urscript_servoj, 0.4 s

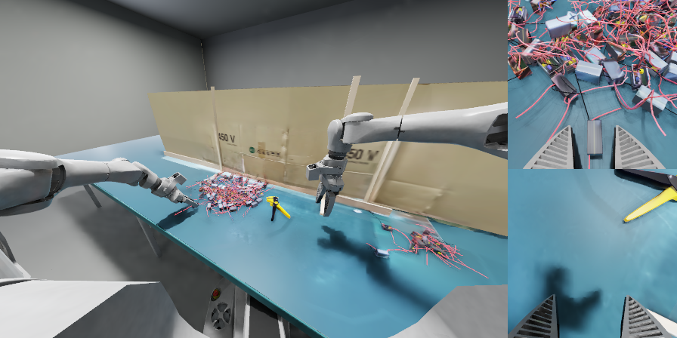R joints 21 -59 -110 -108 15 -46 77, 250 -270 139, 0 0 -100, 100 0 0, 75. L joints -1 61 112 -61 -65 17 -42, 407 384 27, 43 -38 -82, -67 -75 0, 47. Base. Camera -240 26 573, 89 1 -45, 1 -100 0
servoj([0.3671, -1.0325, -1.9274, -1.8837, 0.2569, -0.8024, 1.3386]) # right
rq_move(95) # right
servoj([-0.0102, 1.0691, 1.9633, -1.0568, -1.1288, 0.2969, -0.7266]) # left
rq_move(156) # left
set_base([0.000, 0.000, 0.0000])

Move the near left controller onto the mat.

rq_move(94) # right
servoj([0.0005, 1.0641, 1.9615, -1.0455, -1.1332, 0.2861, -0.7276]) # left
rq_move(255) # left
